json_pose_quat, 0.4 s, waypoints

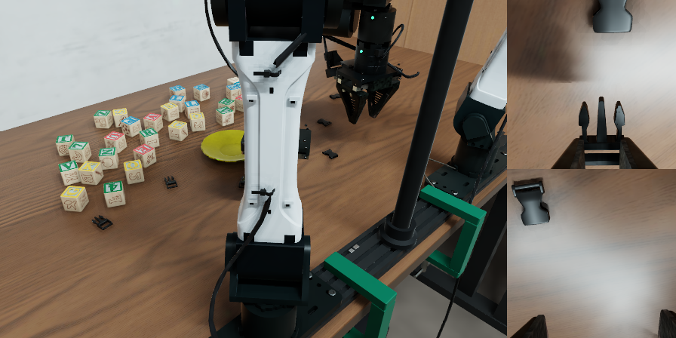R 187 -167 97, -2 -1 -100, -20 -98 1, 50. L 174 74 54, -4 4 -100, -76 -65 0, 18. Camera -212 458 456, 62 -54 -56, -65 -76 0
{"right": {"position": [0.187, -0.167, 0.097], "rotation": [0.005, 0.995, -0.101, -0.011], "gripper": 0.050}, "left": {"position": [0.174, 0.074, 0.054], "rotation": [0.010, -0.908, 0.417, 0.025], "gripper": 0.018}}

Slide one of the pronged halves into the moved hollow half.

{"right": {"position": [0.184, -0.171, 0.099], "rotation": [-0.001, 0.995, -0.095, -0.009]}, "left": {"position": [0.178, 0.060, 0.049], "rotation": [0.001, -0.909, 0.417, 0.001], "gripper": 0.000}}
